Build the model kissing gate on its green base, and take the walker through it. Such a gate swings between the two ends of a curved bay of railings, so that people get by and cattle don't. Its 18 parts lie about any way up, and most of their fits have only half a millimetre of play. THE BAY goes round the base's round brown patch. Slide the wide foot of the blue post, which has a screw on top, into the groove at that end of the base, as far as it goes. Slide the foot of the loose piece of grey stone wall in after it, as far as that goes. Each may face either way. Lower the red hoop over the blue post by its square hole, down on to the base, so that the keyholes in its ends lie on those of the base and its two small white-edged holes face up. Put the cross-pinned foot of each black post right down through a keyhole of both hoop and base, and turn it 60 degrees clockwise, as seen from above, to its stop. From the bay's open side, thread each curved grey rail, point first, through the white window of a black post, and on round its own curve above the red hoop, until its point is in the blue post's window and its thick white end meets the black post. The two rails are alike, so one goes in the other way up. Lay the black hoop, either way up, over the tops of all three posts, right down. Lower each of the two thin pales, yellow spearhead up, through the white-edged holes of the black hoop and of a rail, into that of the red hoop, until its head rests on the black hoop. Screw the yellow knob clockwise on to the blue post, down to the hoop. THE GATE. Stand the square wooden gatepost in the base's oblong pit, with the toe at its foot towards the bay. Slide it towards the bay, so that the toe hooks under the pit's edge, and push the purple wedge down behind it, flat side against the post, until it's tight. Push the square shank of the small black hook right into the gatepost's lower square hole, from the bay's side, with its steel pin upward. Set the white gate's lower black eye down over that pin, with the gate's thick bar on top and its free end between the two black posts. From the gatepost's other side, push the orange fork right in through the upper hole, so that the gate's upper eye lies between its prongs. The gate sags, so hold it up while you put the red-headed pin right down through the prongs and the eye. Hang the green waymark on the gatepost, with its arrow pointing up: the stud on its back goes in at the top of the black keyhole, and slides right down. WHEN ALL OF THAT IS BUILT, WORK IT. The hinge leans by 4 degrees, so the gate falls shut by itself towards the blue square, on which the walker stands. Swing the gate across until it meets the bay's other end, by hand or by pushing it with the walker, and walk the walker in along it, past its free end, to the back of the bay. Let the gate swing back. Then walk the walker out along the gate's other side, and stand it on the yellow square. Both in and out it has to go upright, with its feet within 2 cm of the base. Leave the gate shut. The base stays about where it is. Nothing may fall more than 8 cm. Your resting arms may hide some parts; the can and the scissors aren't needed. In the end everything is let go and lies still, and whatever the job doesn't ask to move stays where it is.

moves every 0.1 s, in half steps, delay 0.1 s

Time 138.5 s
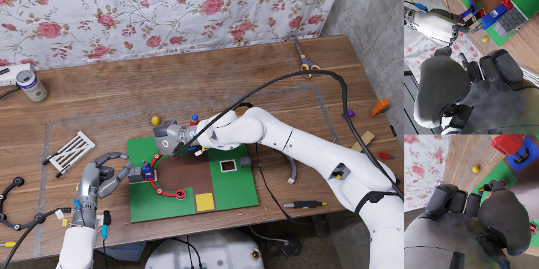C563 R477728364500570571600500501019e585663303 L449704334584523548447546571023e428692186

R500502498500500500484
R500502498500500500484
hold
hold
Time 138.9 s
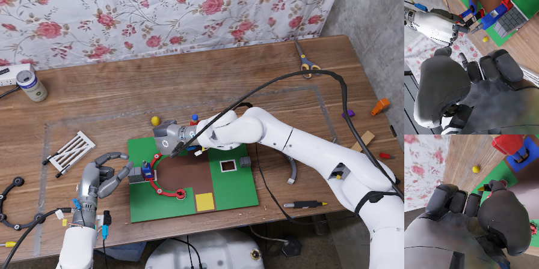C563 R477728364500570571600500501019e585663303 L449704334584523548447546571023e428692186

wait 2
R500500498500500500514
R500498500500500500512
R500486488500500500509
R501474480
R498460473
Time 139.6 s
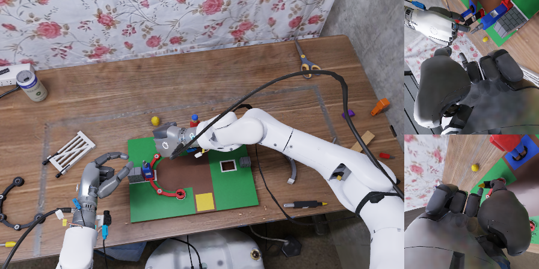C563 R477728362500571571600499501025e586663303 L449704334584523548447546571023e428692186

R499452469
R500460476
R500470486
R502482498
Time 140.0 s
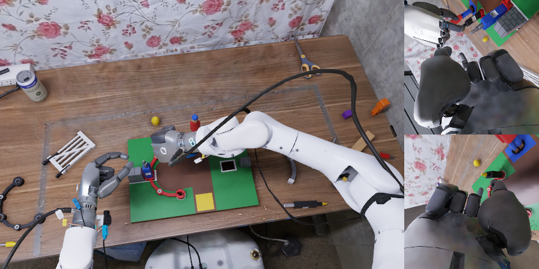C563 R477721355500571571600500501025e589662302 L449704334584523548447546571023e428692186

R499488504
R503494509
R501494508
R501494508
R501494508
R501494506
R501496504
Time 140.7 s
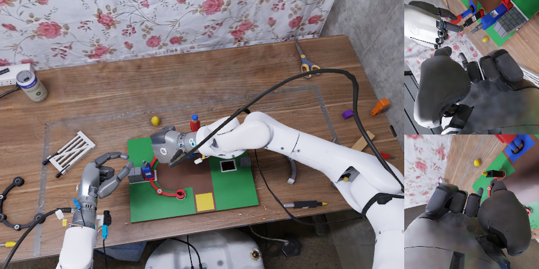C563 R477720355500571571600500501025e590662302 L449704334584523548447546571023e428692186

R501496504
hold
hold
hold
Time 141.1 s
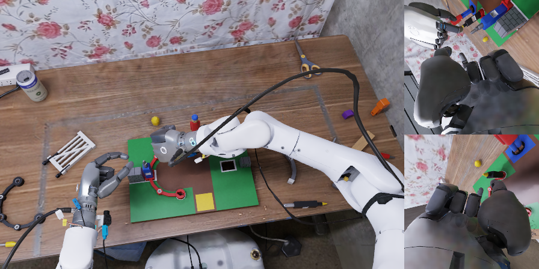C563 R477720355500570571600500501025e590661302 L449704334584523548447546571023e428692186

hold
R502494498500492500500
R504488499498484500500
R512490504498472500500
R517496505500462500500
R523504506500460498500
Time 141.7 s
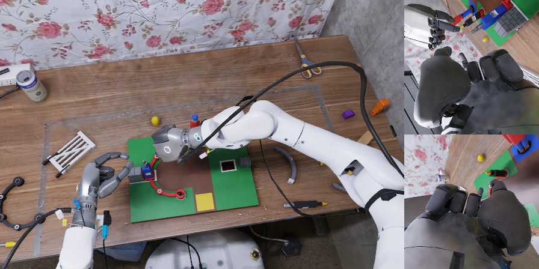C563 R477717355487570570598501517025e590658304 L449704334584523548447546571023e428692186

R520506503498462498500
R515508505498464498500
R512512504498466498500
R505514505498478500500
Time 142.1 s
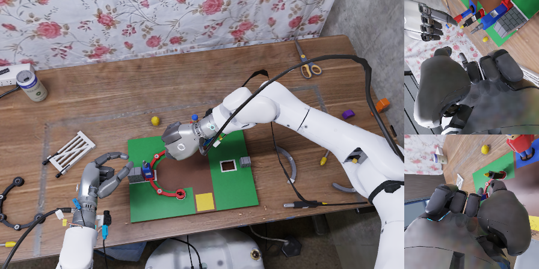C563 R481718356469571564590500544025e590651307 L449704334584523548447546571023e428692186

R501514506498488500500
R500512502500494498500
R498506498
R497504495
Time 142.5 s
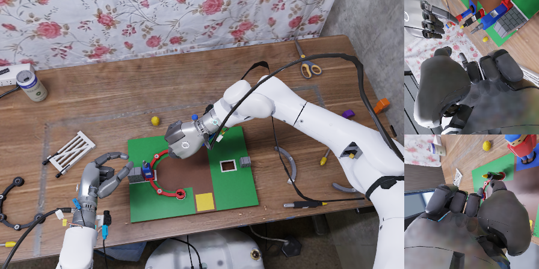C563 R482719357464571561586500551025e587649308 L449704334584523548447546571023e428692186

R497504495
R497504495
R499502496
hold
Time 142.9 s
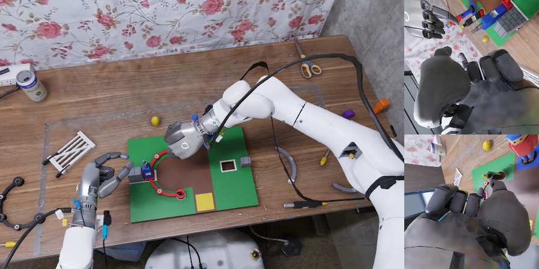C563 R482720357464571561586500551025e587649308 L449704334584523548447546571023e428692186

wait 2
R495512503
R490522511498502502500
R487530518
R486534524
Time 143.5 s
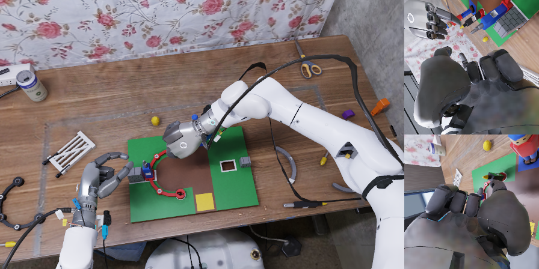C563 R480721358463571561586501551025e585650309 L449704334584523548447546571023e428692186

R488530522
R491524517
R493518515
R494514511
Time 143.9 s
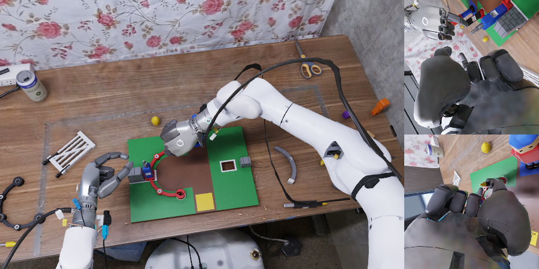C563 R477727362464571560586501551025e579651309 L449704334584523548447546571023e428692186

R499510508
R504510503
R504510499
R504510499
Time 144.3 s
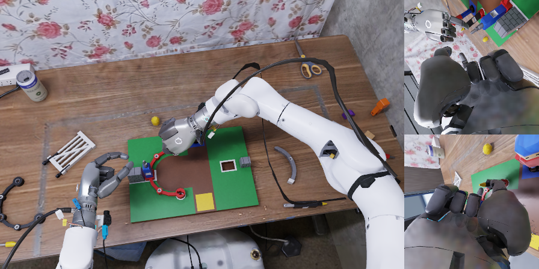C563 R476727364463571560586502551025e577651310 L449704334584523548447546571023e428692186

R504510499
R505510497
R505510497
R507510497
R507510497
R505510497
R505510497
R505510497
R505510497
R507508497
R511510498
R511510498500500498473
R509508497500500498473
R502502498500500500495
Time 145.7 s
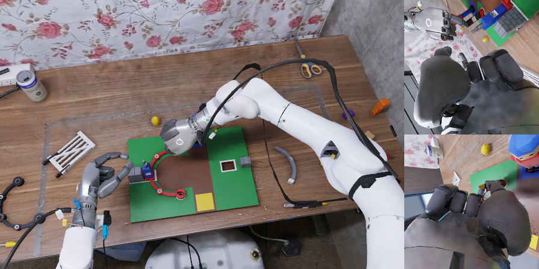C563 R477728364464571561586501551007e577651310 L449704334584523548447546571023e428692186

R502502498498500500495
R502502498498500500495
hold
hold
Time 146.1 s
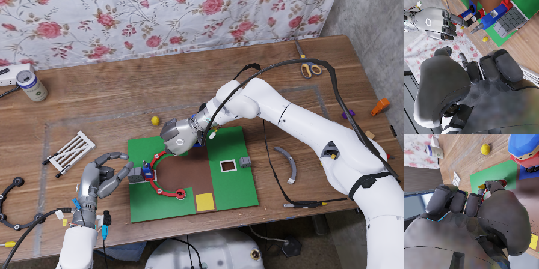C563 R477728364463571561586501551007e578652309 L449704334584523548447546571023e428692186

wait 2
R502502498502506500495
R503502496502512502495
R501504494502512502495
R501506494502512502495
R501506496500520502495
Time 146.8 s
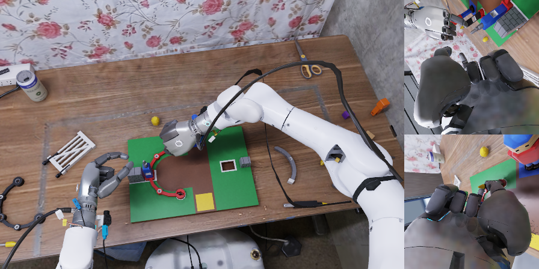C563 R477728363467570564590501544007e581654308 L449704334584523548447546571023e428692186

R501504496500528500495
R499504496500530500495
R501504496500532500495
R501504496500530500495
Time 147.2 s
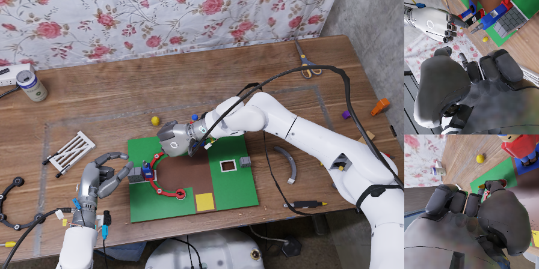C563 R477728363481569570597501525007e585658305 L449704334584523548447546571023e428692186

R501504496500528502495
R501504496498520502495
R501504496498514500495
R501504496500506500495
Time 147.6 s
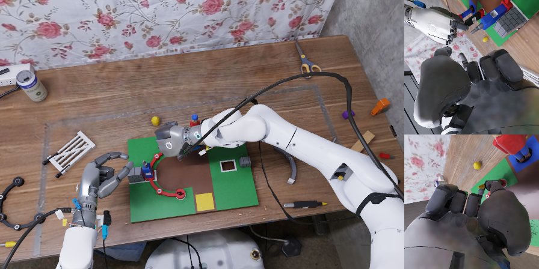C563 R477728363493569572600501508007e586663302 L449704334584523548447546571023e428692186

R501504496
R500504498
R500504498
R500504498
R500504498
R500504498
R500504498
R500504498
R500504498
R500504498
R500504498
R502504498
R500504498498510500495
R500504498498518500495
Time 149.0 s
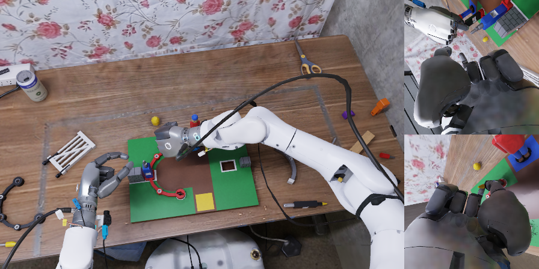C563 R477728363495569572600501506007e586665302 L449704334584523548447546571023e428692186

R500504498500526500495
R500504498502532500495
R498504498500534500495
R498504498500536500495
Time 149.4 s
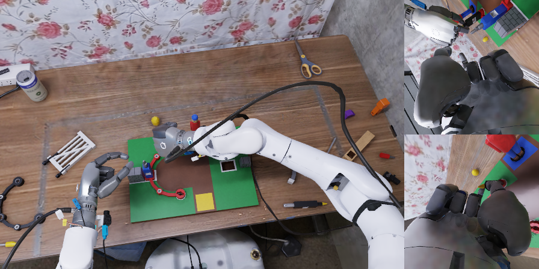C563 R477728363509569572599501486007e585669299 L449704334584523548447546571023e428692186

R500504498500536502495
R501506496498536502495
R498504498498536502495
R498504498498536500495
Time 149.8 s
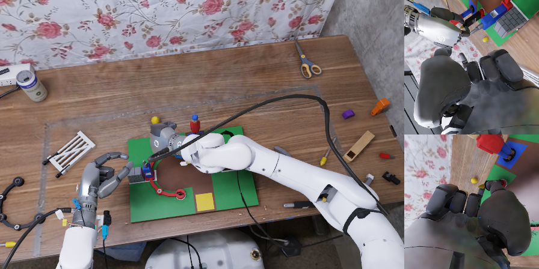C563 R477728363527568568592501462007e580676295 L449704334584523548447546571023e428692186

R500506498498534500495
R500506498498532502495
R500504498498524502495
R500506498498514500495
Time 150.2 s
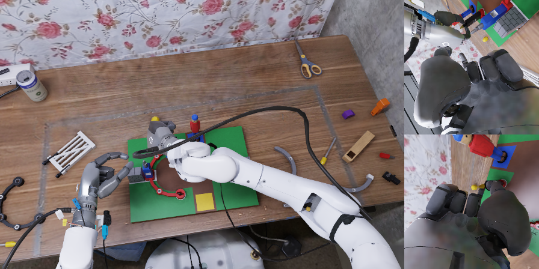C563 R477728363542568560581501442007e573680293 L449704334584523548447546571023e428692186

R500506498498508500495
R500504498
R502504498
R502506498
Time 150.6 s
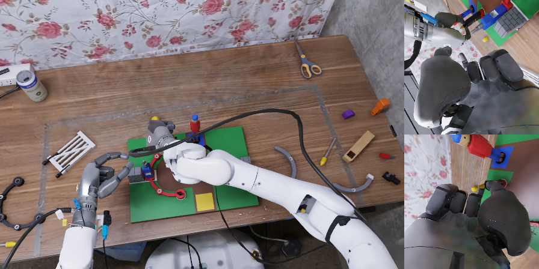C563 R476728363545568557578501438007e571681292 L449704334584523548447546571023e428692186

R502504498
R500504498
R500504498
R502504498
R502504498
R502504498
R500504498
R500504498
R502504498
R500502498
R498500498
R500500498498500502521
R500500498498500502521
R500500500500500500512
R502504500
R502504498
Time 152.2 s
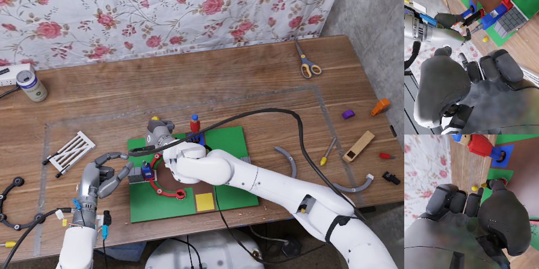C563 R476728363544569557579501438022e571681292 L449704334584523548447546571023e428692186

R504504499
R504504499
R499498494
R496492489
R490486484
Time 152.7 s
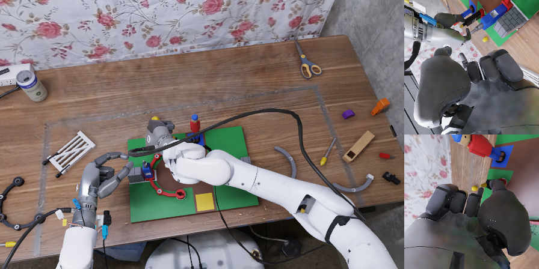C563 R476728363545569557578501438022e571681292 L449704334584523548447546571023e428692186

R485480483
R479468482
R477460482
R480464488
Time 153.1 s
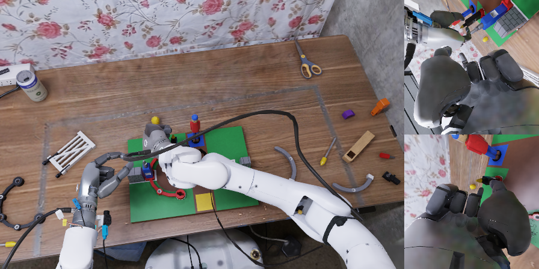C563 R474726358546569556578499438022e569681292 L449704334584523548447546571023e428692186

R485472495
R492480501
R493484503
R497486506
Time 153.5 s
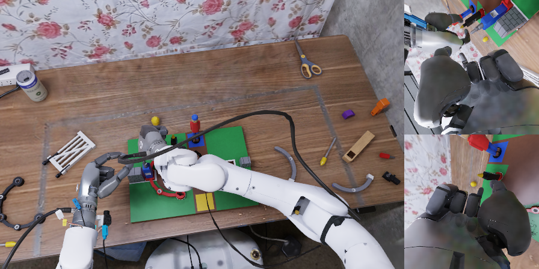C563 R472723356546569556578499438022e567681292 L449704334584523548447546571023e428692186

R497486508
R497486508
R497490506
R497492504
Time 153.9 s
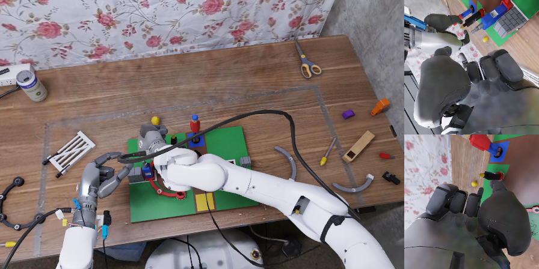C563 R472723357545569557578500438022e567681292 L449704334584523548447546571023e428692186

R500494502
R500496502
hold
hold
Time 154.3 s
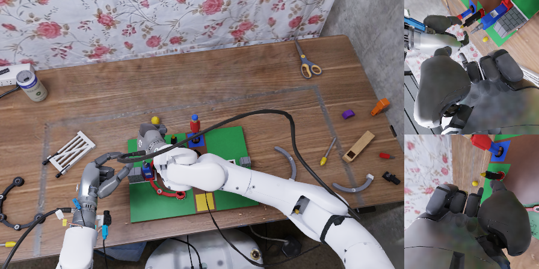C563 R472722357545569557578500438022e568681292 L449704334584523548447546571023e428692186

hold
R511492498495502505500
R519484493490504509500
R555488485476510520500
R581496475464516532500
R614506473463526538500
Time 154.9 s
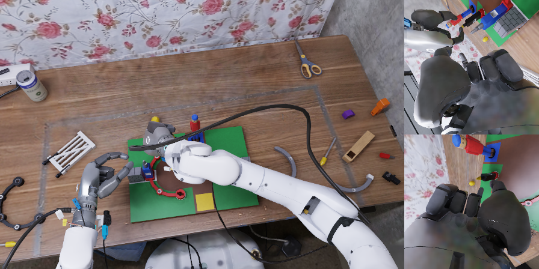C563 R478720353538580545576500435022e576682290 L449704334584523548447546571023e428692186

R628512465462532542500
R635522456465534539505
R637524458470536535505
R636526454475538528500
